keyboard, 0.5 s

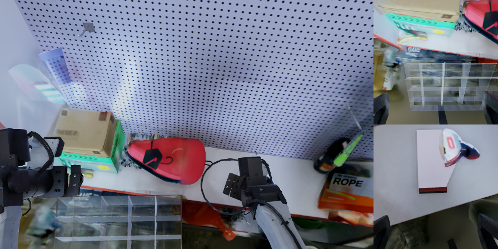R 228 759 305, 19 88 44, 92 -1 -38, 98. L -296 579 253, 0 89 46, 100 -2 5, 98. Camera 886, 3 80 60, 100 -4 0

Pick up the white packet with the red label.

R> a3 f27 w7 e4
